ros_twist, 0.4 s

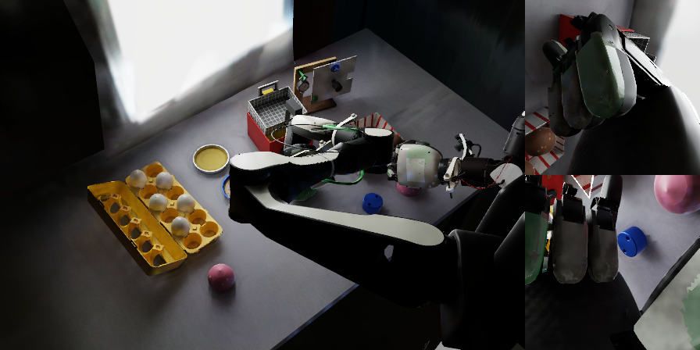R 278 -200 57, 25 -24 -94, -69 -72 0, 79, tips 32 123 80, 38 18 87, 23 72 13, 39 70 2, 56 70 -11. L 394 35 85, 0 0 -100, 100 -3 0, 64, tips 21 -118 78, 20 -29 82, 15 -74 14, 32 -74 2, 48 -75 -9. Camera -154 505 959, 52 -34 -78, -55 -84 0

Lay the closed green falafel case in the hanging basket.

right_twist: {linear: {x: 0.000, y: 0.000, z: 0.000}, angular: {x: 0.00, y: 0.00, z: 0.00}}
right_gripper: {position: 0.076}
right_thumb: {thumb_x: 0.000, thumb_y: 0.000, thumb_z: 0.000}
right_index: {index_x: 0.000, index_y: 0.000, index_z: 0.000}
right_middle: {middle_x: 0.000, middle_y: 0.000, middle_z: 0.000}
right_ring: {ring_x: 0.000, ring_y: 0.000, ring_z: 0.000}
right_little: {little_x: 0.000, little_y: 0.000, little_z: 0.000}
left_twist: {linear: {x: 0.002, y: 0.009, z: -0.099}, angular: {x: 0.00, y: -0.01, z: 0.00}}
left_gripper: {position: 0.066}
left_thumb: {thumb_x: 0.000, thumb_y: 0.000, thumb_z: 0.000}
left_index: {index_x: 0.000, index_y: 0.000, index_z: 0.000}
left_middle: {middle_x: 0.000, middle_y: 0.000, middle_z: 0.000}
left_ring: {ring_x: 0.000, ring_y: 0.000, ring_z: 0.000}
left_little: {little_x: 0.000, little_y: 0.000, little_z: 0.000}
